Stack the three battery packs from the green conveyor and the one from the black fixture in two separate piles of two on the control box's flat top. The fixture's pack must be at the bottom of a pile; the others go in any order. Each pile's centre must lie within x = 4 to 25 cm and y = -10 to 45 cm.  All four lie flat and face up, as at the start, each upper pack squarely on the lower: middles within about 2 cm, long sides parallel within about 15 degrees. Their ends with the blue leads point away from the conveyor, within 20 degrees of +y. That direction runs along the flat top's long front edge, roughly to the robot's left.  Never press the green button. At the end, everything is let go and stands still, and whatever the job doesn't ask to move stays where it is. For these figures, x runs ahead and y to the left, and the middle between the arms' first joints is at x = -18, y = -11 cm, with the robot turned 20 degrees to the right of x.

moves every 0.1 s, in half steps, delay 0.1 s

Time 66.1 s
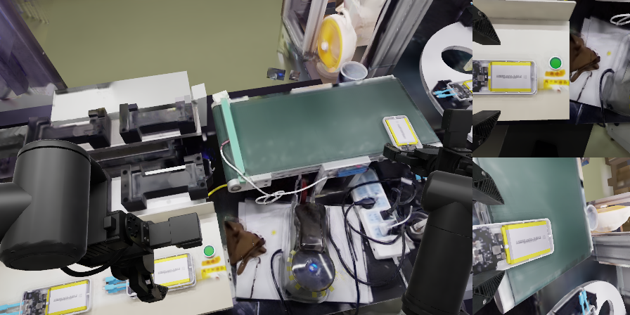C558 R613668360502566575600500497091e578642243 L465663283514599505520502402091e393565256

R487502494498494500500e497504494
R494502499
R496500499
R496500501
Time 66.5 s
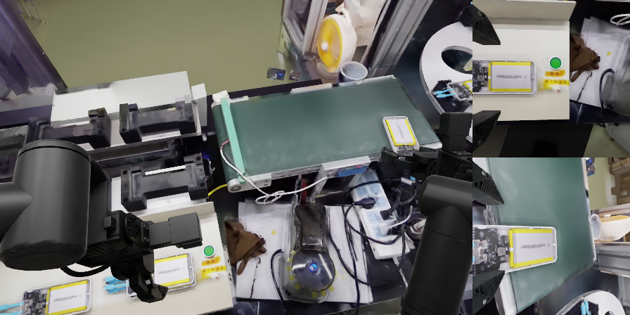C558 R611668358499567574600500501091e578643242 L465663283514599505520502402091e393565256

R496500501
hold
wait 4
R506498513e502494510
R520494535500498500500e507480531
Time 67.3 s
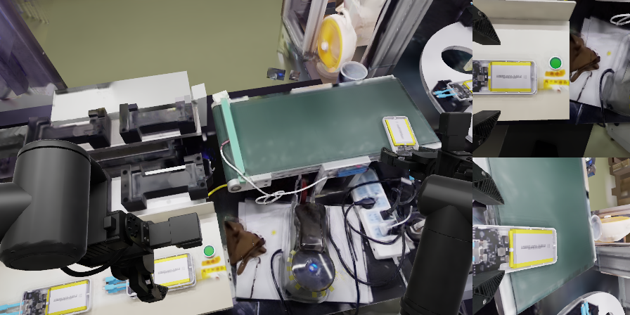C558 R610668359498567574600500502091e578642243 L465663283514599505520502402091e393565256

R524490541e507476535
R517490522e503486520
R509496505
R504500499
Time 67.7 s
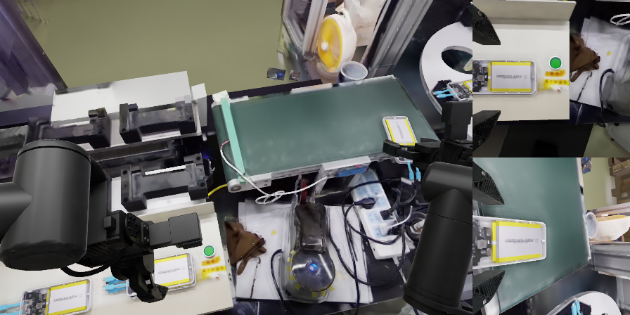C558 R613667364498567574600500503091e579639247 L465663283514599505520502402091e393565256

hold
hold
R502500500500500500460
R502500500500500500460
R502500500500500500466
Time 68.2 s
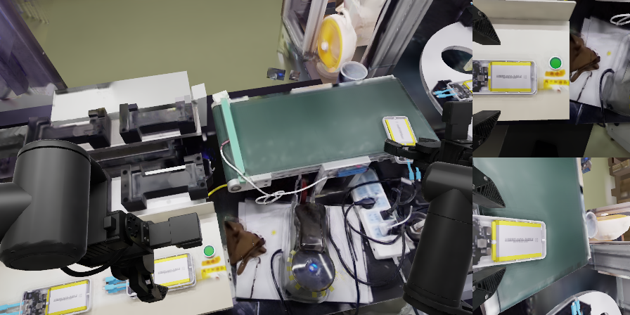C558 R613667364498567574600500503075e579639247 L465663283514599505520502402091e393565256

R502500500500500500483
R502500500500500500482
R502500500500500500482
R494486499 L501490508502498498500
R486474498 L504478516501494496500
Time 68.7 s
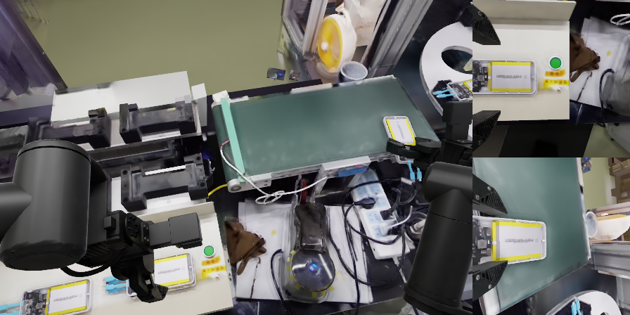C558 R614667364498568574600500503068e579639247 L465663283514599505520502402091e393565256

R463456497506500499490 L511454535503488493500
R447444498510500498490e500510488 L516436550502482490500
R443454495510498498490e496512484 L517432558506482489500
R450466493508498497490 L514438552507482491500
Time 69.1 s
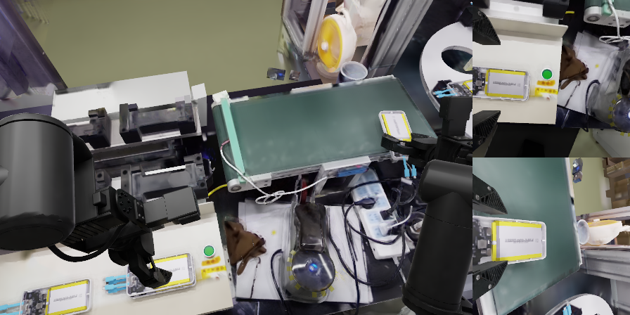C558 R606659363498565576600501502068e578640246 L467653289519598507529501404091e393563254

R459478494 L510452541505486493500
R453478495506500501490 L509452545505486493500
R448474494510500500490 L511448549503482491500
R456480492508498499490 L508456541503486493500
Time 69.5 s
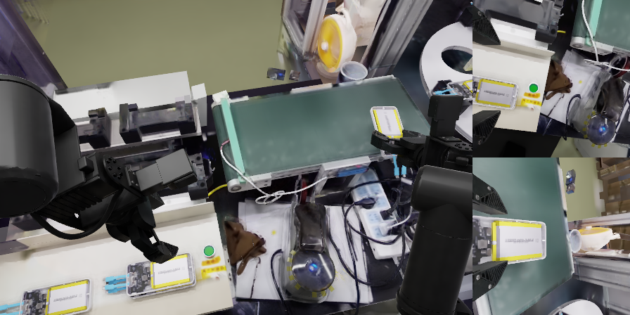C558 R598654362498562579600500502068e577642244 L470643298524596511540501408091e394559254

R454482491508500499490 L511458543505486495500e512468500
R442478493510500498490 L513452549505482493500e514462502
R454484493506498499490 L506466538503486495500
R454486493506500501490 L506468538503486495500
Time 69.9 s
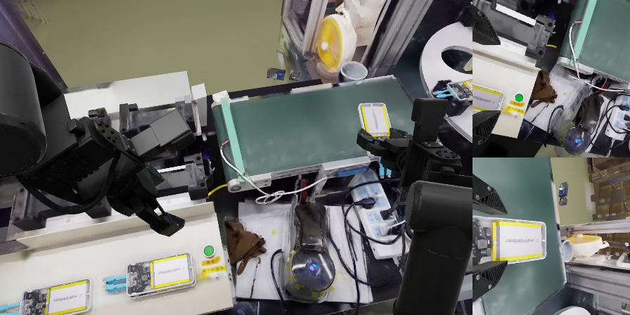C558 R588651360499557582600500502068e576644239 L472634306527595517550501413091e396553254

R442480491510500500490 L511462545503482493500
R431480488512498500490 L512458555505480493500
R431480488512500500490 L512462551505480495500
R431482488512500498490 L512466551505480495500
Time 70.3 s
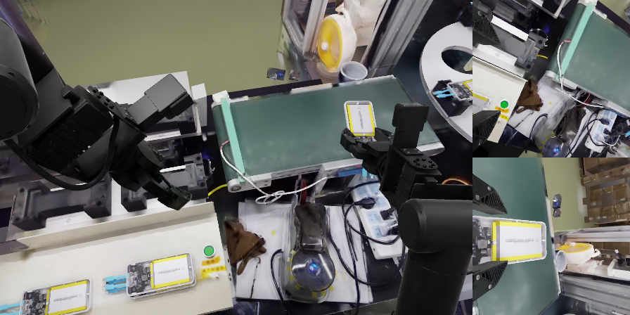C558 R577648359499552586600500501068e574647235 L475626315529593522561500420091e399549256

R429482488512500498490 L512470553503478495500
R427486487512498500490 L514474552504476497500
R427486487512498500490 L516476552504476497500
R427488487510500500490 L520482552504474497500
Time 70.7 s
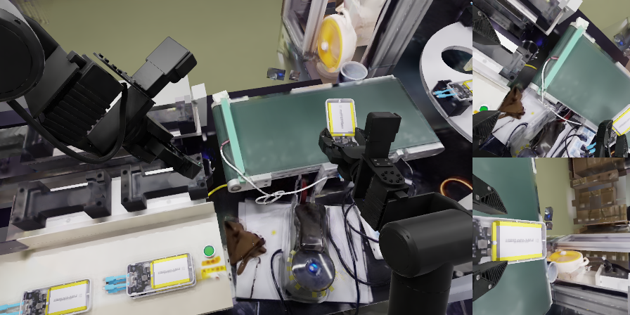C558 R563645356500544590600500500068e573649230 L478620325528591530573500431091e404543258

R425486487512500500490 L520488554506472497500
R425486487512498500490 L526496551506472497500
R423490485512498500490 L530500548504472497500
R423488487512498500490 L535508543504472497500
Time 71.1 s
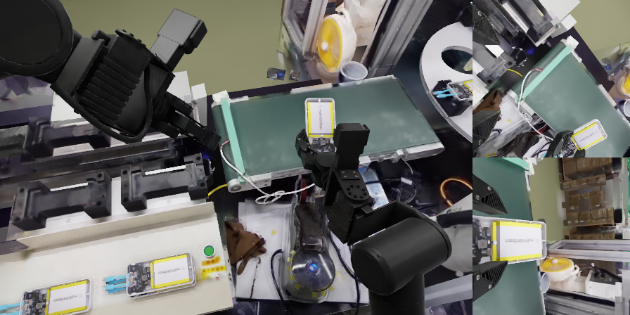C558 R550642354501536593600500500068e571651225 L484616336524589539585500447091e411538262

R423492487510498500490e501502492 L537514541506470497500
R425492487510500500490e503502495 L541522530506470499500
R427492487512500500490 L544524526504472499500
R423488487512498500490 L547526519504474499500
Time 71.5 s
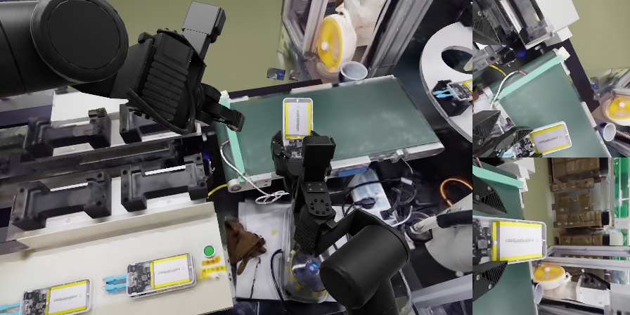C558 R536640352501529596600500499068e570651223 L492618344516587547595500468091e419536268

R425492487512498500490 L549524519506474499500
R452494491506498501490e512496512 L531518505504488499500
R458498492506500499490e517494520 L529518502504490499500e518518526
R459486496510502497490 L532516509504484499500e523524531
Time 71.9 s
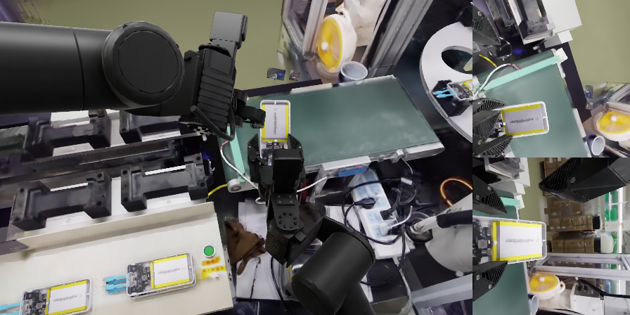C558 R524639350501523597600501499068e569651224 L500622347509585552598500483091e427536273

R448492492508498499490 L539520502502488500500
R471492496e513494518 L522512501502494500500
R479492497504500499490e522492525 L516510500502494500500
R480488499506500499490 L516508502502492500500e507526521
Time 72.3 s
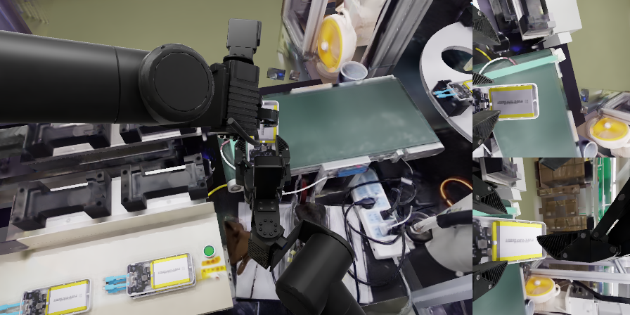C558 R517639349502519598600500498068e570650226 L505624348505583555600500491091e431539278

R471490496506498501490 L520510499502494500500e506532523
R479494495e513492522 L518510501502494498500
R483492496e521488529 L514508502
R484488500506500497490 L512506500500496500500
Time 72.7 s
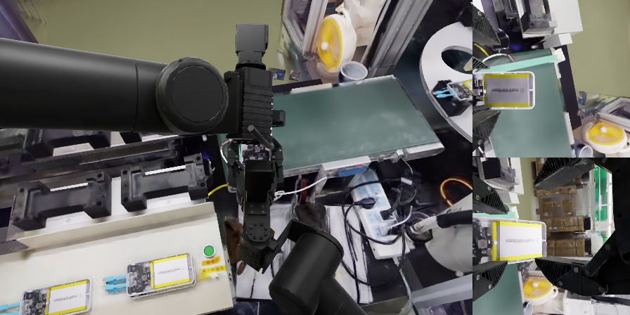C558 R513639348501517599600501498068e572649230 L508626349503582557600500495091e432543281

R482490499 L510504502502494500500e502528516
R483494496e512490523 L512504502e501532518
R490492498e520486527 L510508498
R494490503 L504502501
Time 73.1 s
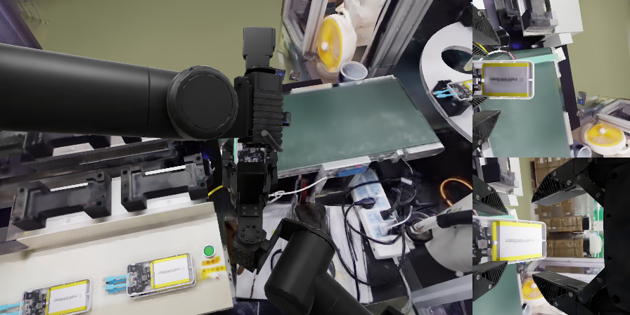C558 R511638348502516599600500498068e573648233 L510626349501582557600500498091e433546283

R496494501
R498496498
R498496498
R498494498
R498494500
R498496500
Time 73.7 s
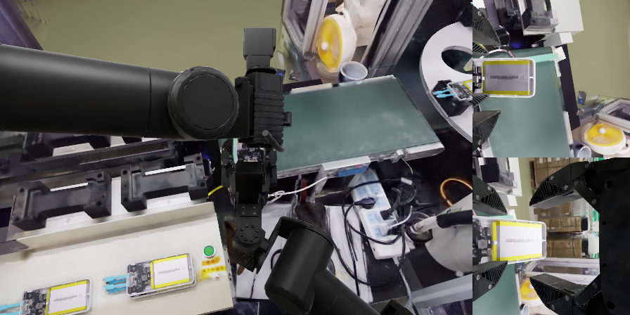C558 R510638348502515599600500498068e575647235 L510627349501582557600500498091e433546284

hold
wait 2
L500512512
L499520522498500500500
L496520517
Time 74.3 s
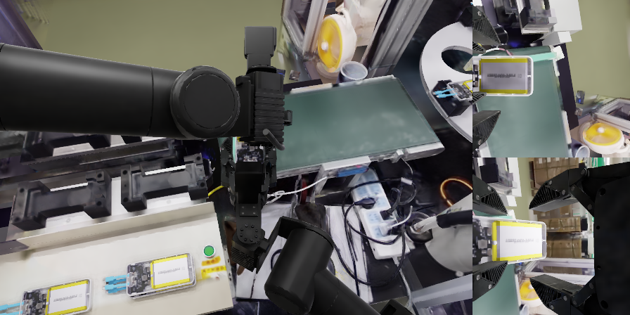C558 R510637348502515599600500498068e575647235 L511627351502582558600499498091e434547284

L496520513e500526510
L498520510e498530512
L499520508
L499514508
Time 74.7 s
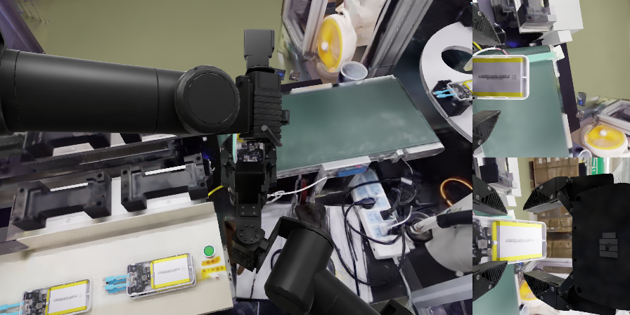C558 R510637348502515599600500498068e575647235 L510631354501582557600500498091e434551286

L499512508
L499514506
L497514505
L496512503e497518507
